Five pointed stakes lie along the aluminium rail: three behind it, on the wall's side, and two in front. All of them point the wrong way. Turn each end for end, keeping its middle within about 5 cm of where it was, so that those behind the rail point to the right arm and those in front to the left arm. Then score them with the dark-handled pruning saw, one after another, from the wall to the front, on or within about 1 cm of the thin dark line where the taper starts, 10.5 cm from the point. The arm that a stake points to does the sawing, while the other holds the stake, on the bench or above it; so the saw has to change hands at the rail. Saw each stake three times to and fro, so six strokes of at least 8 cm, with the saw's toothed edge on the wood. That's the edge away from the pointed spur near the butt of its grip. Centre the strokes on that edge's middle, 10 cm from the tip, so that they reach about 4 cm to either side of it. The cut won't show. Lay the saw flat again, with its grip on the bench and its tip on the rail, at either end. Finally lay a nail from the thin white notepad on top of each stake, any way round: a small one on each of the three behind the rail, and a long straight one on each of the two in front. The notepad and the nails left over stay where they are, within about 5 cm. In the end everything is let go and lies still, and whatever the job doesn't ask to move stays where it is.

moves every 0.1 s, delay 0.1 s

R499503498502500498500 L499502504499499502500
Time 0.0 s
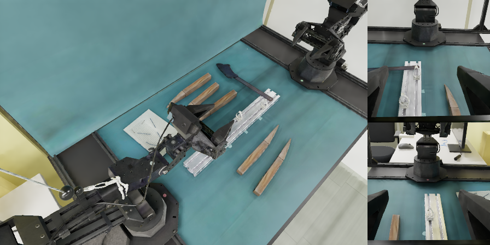C556 R587617402426497433433499574066 L523622348574502567567496426066

R498506495503499496500 L498505507498498504500
R496514489507498491500 L495511517496494509500
R493517483509497487500 L493513526494492513500
R492520479511497484500 L492515531492491516500
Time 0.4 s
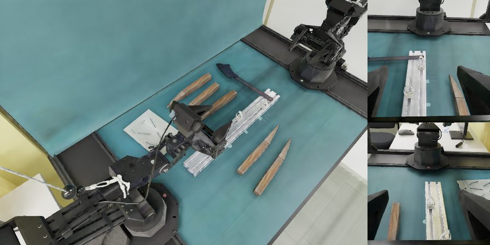C556 R586622401426507433432498574066 L522626350572511569569497428066

R491520478512497483500 L491515533492491517500
R491520478513498483500 L491515533491492518500
R491519479513498483500 L491514533491492517500
R492519479513498484500 L491514534489493516500
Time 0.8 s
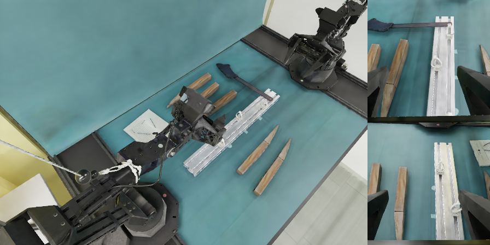C556 R583632394433534434430500572066 L519634361559534573576505436066

R492519478512499484500 L491514534489494516500
R492518478513499484500 L491515534488494515500
R491518478513499485500 L491514534487495515500
R491518478513499485500 L491514534487496515500
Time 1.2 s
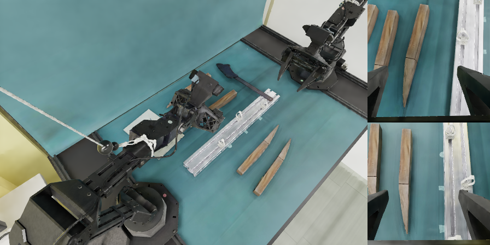C556 R580642387444559442429502571066 L516643372545556569579511440066

R491518478513499485500 L490513535487496514500
R492517477513500485500 L490513536486497514500
R492517477514500485500 L489514536486498514500
R492517477513500486500 L489513536486498512500
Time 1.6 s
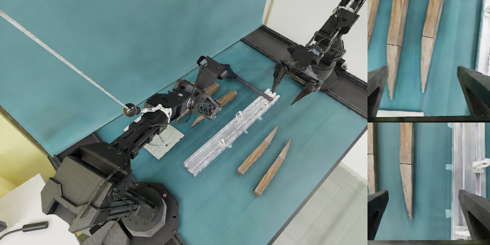C556 R577652381458579455429503571066 L512652383530576557578515440066

R491517477513500486500 L490512537486499511500
R493508483508500491500 L492504527491499507500
R494508483508501492500 L492505527491500506500
R493509480509501491500 L492507530490500507500
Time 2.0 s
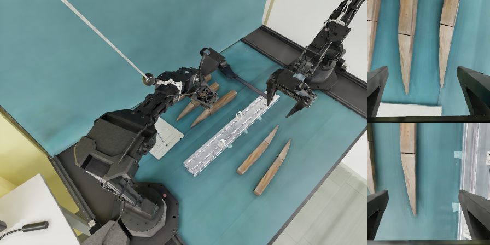C556 R575661375472591470430502571066 L509659393518589542577514438066

R495507482507500492500 L492505527492500506500
R494507482507500492500 L491504529492500506500
R492508480508500492500 L491506532490502506500
R493507481508500492500 L491505530491501505500
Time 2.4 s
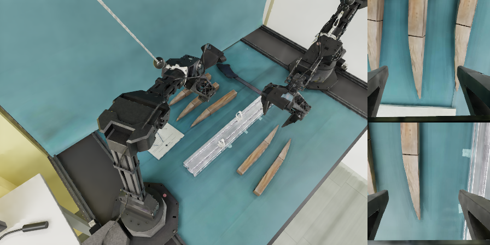C556 R573668370484597482430501571066 L507666401510595528575512435066

R494507481507501493500 L490505532491501505500
R493507481507501493500 L491506534491502504500
R493507481507501493500 L490506535491502504500
R495500484505501495500 L490503532493502503500
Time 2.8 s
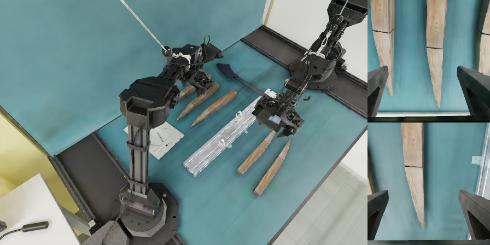C556 R571676365495600495430500572066 L504674411503599513573507432066

R496494487 L491500528495502502500
R498490490500500500500 L493497524497502501500
R498489492 L494493521498501501500
R498489493499501500500 L494490518499501500500
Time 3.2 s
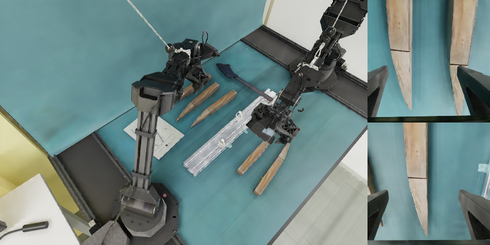C556 R570679362500600501430499572066 L501680419499600502571502430066

R498488493 L496488515500501500500
R498487494 L496486514
R498485494497501502500 L496485513502500499500
R498485495497500502500 L496485512502501499500
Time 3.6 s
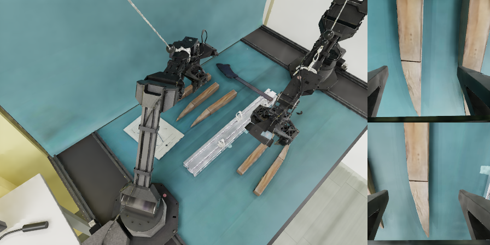C556 R570680362501600503430499572066 L501683423498600498571500429066

R498485495497500502500 L496484512
R499486496497500502500 L497485512502501499500
R499488496 L497483509
R499490497 L498481507503500499500
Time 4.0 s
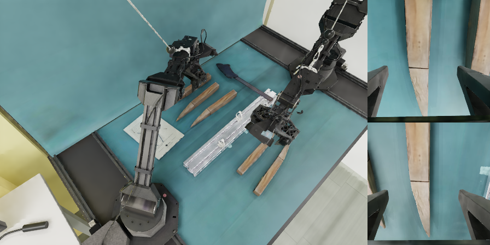C556 R569679361501600502431499572066 L500685425497600495570499429066

R499493498 L498480506504500499500
R500496499 L498480506504500499500
L499480505504500498500
L498479505504500498500
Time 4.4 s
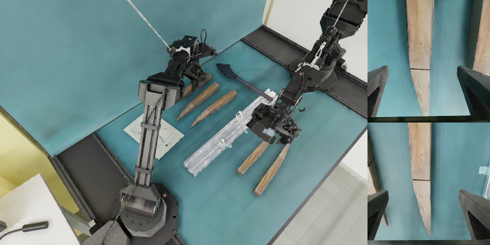C556 R569677360500600500430500572066 L500685425497600495570499428066

L498481504504500499500
L499483504503500499500
L501487503
L501494501
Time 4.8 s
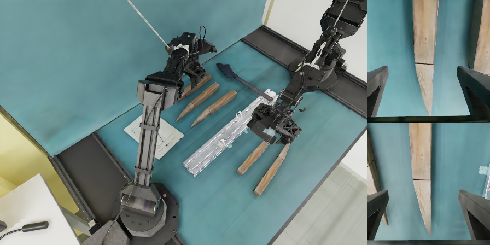C556 R569676360500600500430500572066 L499681426498600497570500429066

L501497500
hold
hold
hold
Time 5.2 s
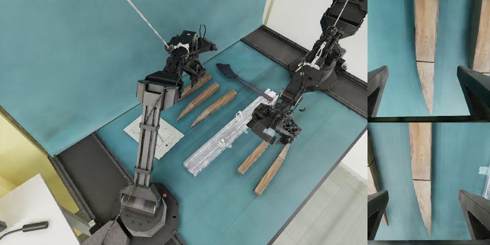C556 R569676360500600500430500572066 L499680427498600498570500428066

R498510497501500500481 L502510501500501500481
R495520493501500500481 L507518503500503500481
R494528491501500499489 L507525503500504500489
R495532493 L507531500499504500500
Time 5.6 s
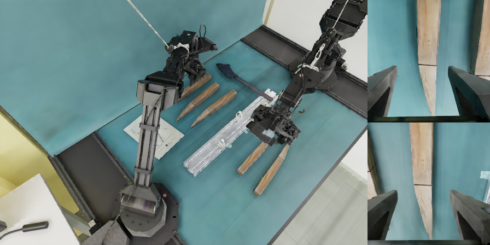C556 R568679359499600499431500572048 L500681428498600500569501427048

R496529495 L506532498498503501500
R496525496 L507530496497502501500
R497521497 L506527496496502501500
R498517498 L506523495497502501500
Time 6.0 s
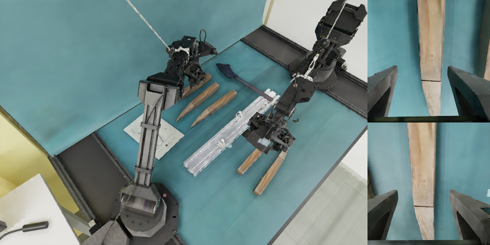C556 R567686357499600500431500572048 L500686429499600501567502426047

R498515499 L506521495497501501500
R499515499 L506520495
R499515500 L505522495497501501500
R500516501 L504522494497501501500
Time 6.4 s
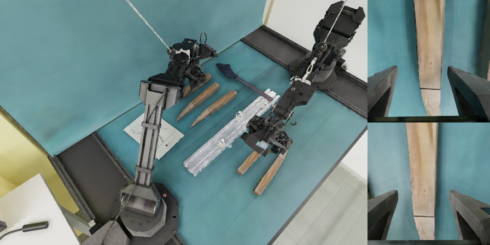C556 R567689356499600499431500572048 L501689430499600501567501426047

R500517501 L504522494
R501515502 L504519494
R502513503 L503517494497501501500
R502511503 L503515494
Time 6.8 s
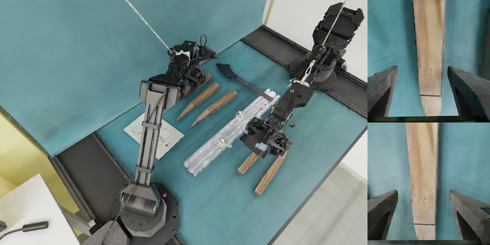C556 R566690356499600499431500572048 L501691430499600501567501426047

R502511503 L503515494497501501500
R502511503 L503514494497501501500
R502511503 L503514494497501501500
R502508503 L504511495
R501504502 L503507497
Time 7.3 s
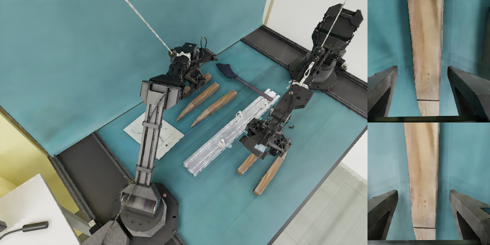C556 R566692356499600500431500572048 L501693429498600499567501425047

R501503502 L501503498
hold
hold
hold
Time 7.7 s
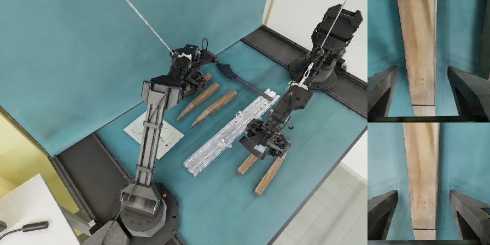C556 R567693357500600500431500572048 L502695428498600498566500425047

hold
hold
R499500500500500500460 L499499500500500500460
R500500500500500500460 L500499501500500500460
R500499500500500500466 L500499501500500500466
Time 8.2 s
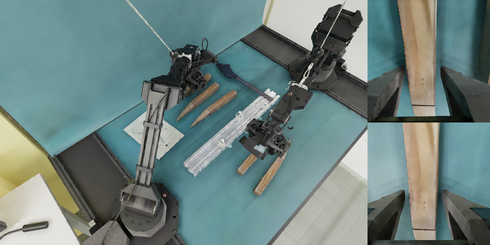C556 R567693357500600500431500572030 L502695428498600498566500425030

R500499500500500500475 L499500500500500500474
R500499500500500500475 L499500500500500500474
R500499499500500501475 L500499501500500500474
R500486500 L500487500
R500473500 L500476500
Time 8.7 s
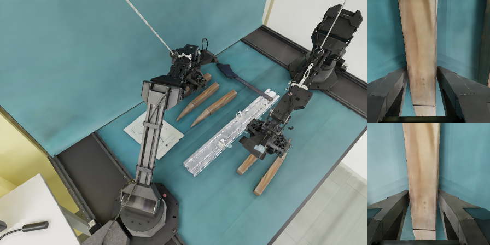C556 R567693357500600501431500572026 L502695428498600498566500425026

R500452499499496501490 L508466492501497499490
R498434497497493502490 L517459483503494499490
R498434496496492502490 L523462477503492499490
R498441497497492502490 L526470474502493499490
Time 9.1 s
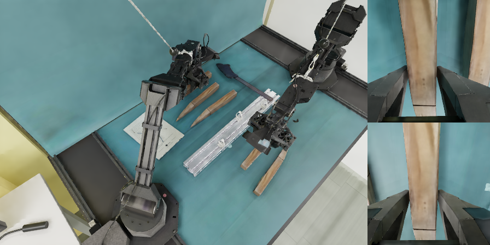C556 R568682358502600503428499569026 L504687424497600496570499428026

R498460497497479502490 L518482483502480499490
R498475497497466502490 L508488493502466499490
R497483496496452502490 L501491499502452500490
R497485495496445502490 L498491501502443500490
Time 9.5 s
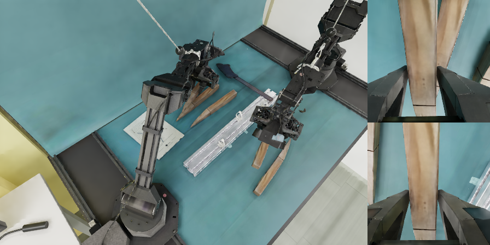C556 R568673359502600503410501543026 L510683418497600497588501453026

R497485495496441502490 L498492501502439500490
R497485495496440502490 L498492502502439500490
R498486495496440501490 L498492502502439500490
R499486495496440501490 L498492503502439500490
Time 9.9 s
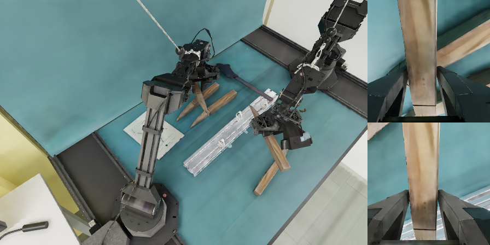C556 R568673359502600503405503469026 L510683418498600496596503528026

R499487495496440501490 L498492503502438500490
R499487495496440501490 L498492503502438500490
R500488495497440501490 L497492503502438500490
R500488495497440501490 L497492503502439500490
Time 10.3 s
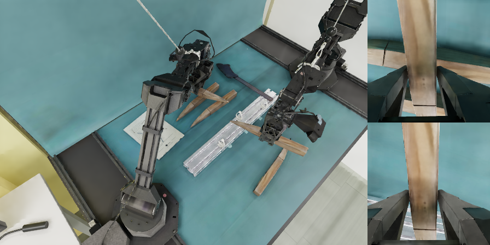C556 R568672359502600502455503411026 L510683417498600496547505588026

R501488496497440501490 L496492503502439500490
R500488497497440501490 L496492503502438500490
R500489498498447501490 L496491503502445500490
R501491498498454500490 L495492502502452500490
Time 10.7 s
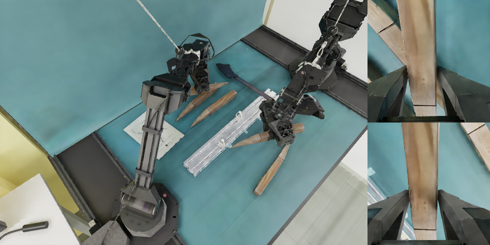C556 R568672358501600502529501404026 L510683418499600496471503596026

R502501499498471500490 L489495507501469500490
R502510500498485501490 L482498513501484500490
R503523502499492501490 L475504520501490500490
R503528502499493501490 L473511523500490500490
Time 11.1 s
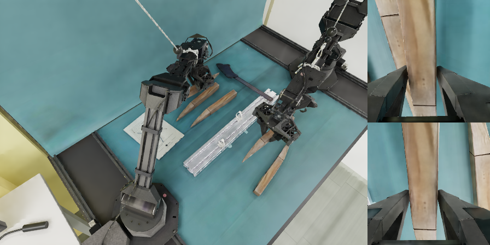C556 R568675358501600500560500420026 L508682420499600498441501581026

R503528502500493500490 L475511520500491500490
R502528502501495500490 L484513513500494500490
R503525501501497500490 L491514507500497500490
R502521501 L497513504
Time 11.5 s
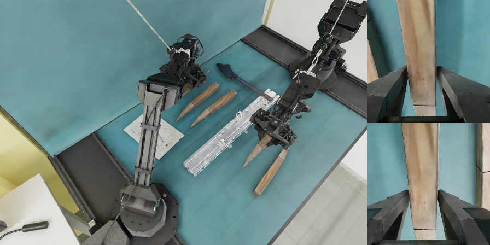C556 R569683358500600499564500423026 L501687426499600497435502576026

R502517501 L497512503
R502515501 L496511502
R503510501 L496507501
R503509501 L496508500
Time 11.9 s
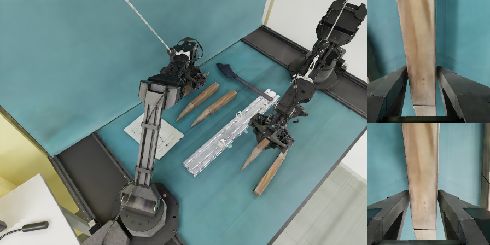C556 R568689358499600499565500424026 L502690427500600499435501576026

R503509501 L496509499
R503511501 L495510499
R503511501 L495511498
R503509501 L496510498
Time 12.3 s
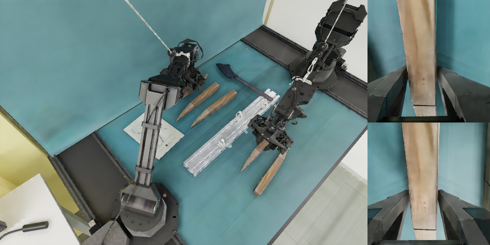C556 R569691358499600499565500424026 L502692427500600499435501576026

R502506501 L496507499
R503504501 L495504499
R502503501 L496503499
R502503501 L496502499
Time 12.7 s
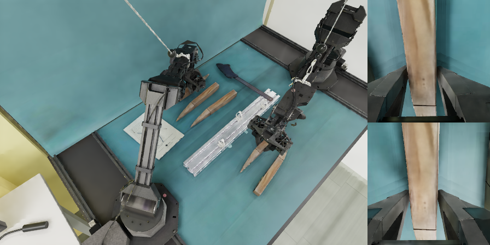C556 R569692358499600499565500424026 L502694427500600499435501576026

R502503501 L496502499
R502503501 L496502499
R502502501 L497502499
L497501499
hold
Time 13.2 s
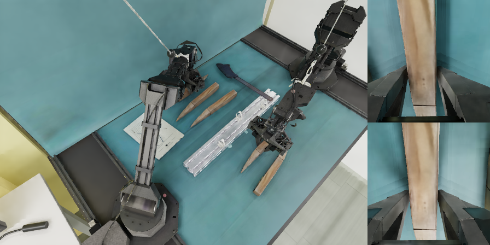C556 R569693359500600500565500424026 L501694427500600498434501575026

hold
hold
R500500500500500499522 L500501499500499500521
R500500499500500499522 L500500500500500500521
R499499499500500500519 L500500500500500500518
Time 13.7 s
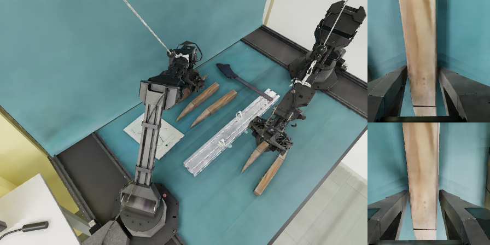C556 R569693359500600500566500425036 L501695426500600498434501575036

R499499499
R499498498
R499498498
R499498498
R499495498 L500495501
R499492499 L500491501
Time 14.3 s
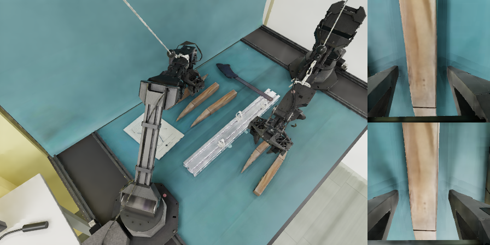C556 R569693359500600500566500425047 L500695426499600497434502575046

R499485500 L500480501
R499477499 L501469502
R500469494499499501500 L508462496502498499500
R501466489 L515459490503497499500
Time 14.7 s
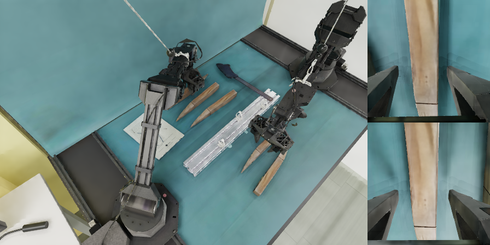C556 R570690359501600502566500425047 L500691425499600495433503574046

R505470479498496501500 L525464482503496499500
R508475471498495501500 L532473474501496500500
R509481471499495501500 L533480474501497500500
R509489473500495500500 L526485480501498500500
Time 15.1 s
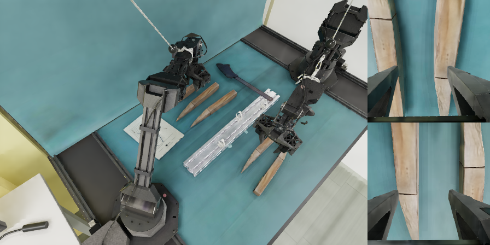C556 R571681352500600500569500428047 L506681420499600497428501569046

R507493477500497500500 L517489487
R505494481500498500500 L511492491
R504495485500498500500 L509492493501499499500
R504495487 L509492494
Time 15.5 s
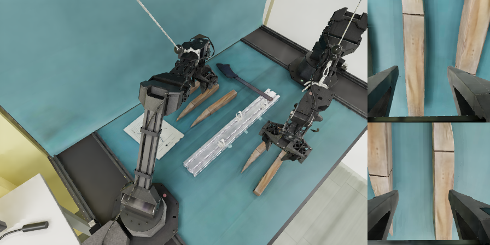C556 R574679344500600500573500431047 L510679416499600497426501568046

R503496489 L509492495
R503496491500499500500 L509494495
R502497492 L508494496
R502497492500499500500 L508494497
